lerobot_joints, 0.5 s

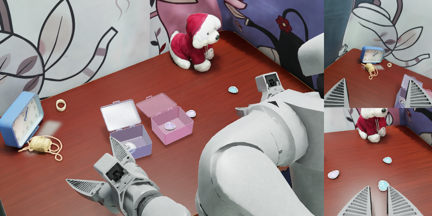R joints -112 2 -10 -159 18 -64 -39, 241 -240 55, 73 -22 -65, -29 -96 0, 32. L joints 141 -18 -9 -168 -18 31 -11, 218 257 181, 94 0 -35, 12 -94 33, 119. Base. Camera -455 547 1004, 60 -43 -68, -58 -81 0
{"right_j1.pos": -112.4, "right_j2.pos": 2.1, "right_j3.pos": -10.1, "right_j4.pos": -159.3, "right_j5.pos": 18.0, "right_j6.pos": -63.6, "right_j7.pos": -39.2, "right_grip.pos": 27, "left_j1.pos": 141.0, "left_j2.pos": -18.0, "left_j3.pos": -8.6, "left_j4.pos": -168.1, "left_j5.pos": -17.6, "left_j6.pos": 31.0, "left_j7.pos": -10.7, "left_grip.pos": 99, "forward.pos": 0.0, "left.pos": 0.0, "turn_left.pos": 0.0}

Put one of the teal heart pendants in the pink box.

{"right_j1.pos": -113.9, "right_j2.pos": 2.0, "right_j3.pos": -8.4, "right_j4.pos": -159.4, "right_j5.pos": 18.4, "right_j6.pos": -62.8, "right_j7.pos": -38.3, "right_grip.pos": 27, "left_j1.pos": 141.0, "left_j2.pos": -18.0, "left_j3.pos": -8.6, "left_j4.pos": -168.1, "left_j5.pos": -17.6, "left_j6.pos": 31.0, "left_j7.pos": -10.7, "left_grip.pos": 99, "forward.pos": 0.0, "left.pos": 0.0, "turn_left.pos": 0.0}
